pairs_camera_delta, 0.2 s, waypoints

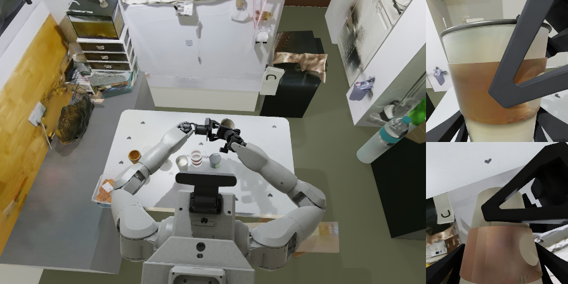R 69 -68 1372, -18 -36 92, -93 -24 -28, 71. L 57 -57 1410, 100 9 0, -8 90 -44, 61. Camera 1462, 0 -50 -86

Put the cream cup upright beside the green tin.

R: position x=-3 y=-1 z=+2 rotation rx=-1.7 ry=+8.7 rz=-2.7 grip=-2 | L: position x=+7 y=+4 z=+6 rotation rx=-2.9 ry=+8.5 rz=-2.7 grip=-3
